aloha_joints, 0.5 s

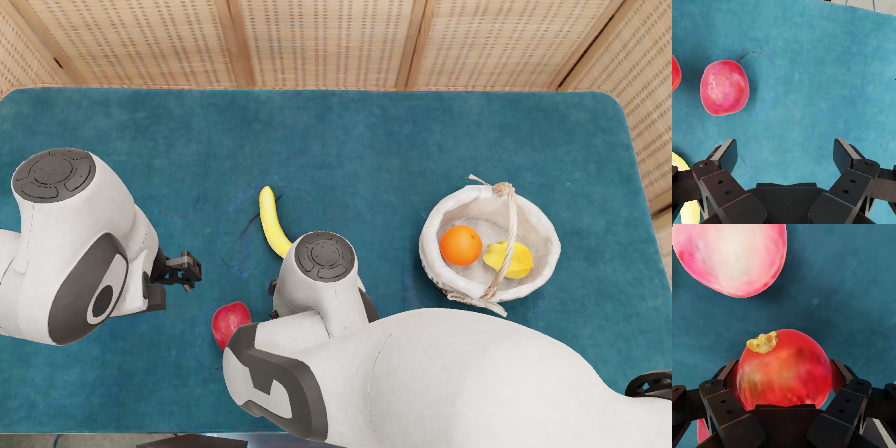R joints 29 12 18 -149 24 160 32, 286 84 60, -13 16 -98, -80 -60 1, 77. L joints -10 -27 17 -166 13 133 114, 307 285 172, -10 2 -99, -28 96 5, 85. Camera 175 11 884, 36 2 -93, 12 -99 2
[-0.166, -0.477, 0.298, -2.892, 0.230, 2.321, 1.992, 1.00, 0.507, 0.213, 0.318, -2.597, 0.427, 2.797, 0.557, 0.91]

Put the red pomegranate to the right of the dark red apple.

[-0.166, -0.477, 0.298, -2.892, 0.230, 2.321, 1.992, 1.00, 0.506, 0.277, 0.318, -2.584, 0.433, 2.857, 0.539, 1.00]
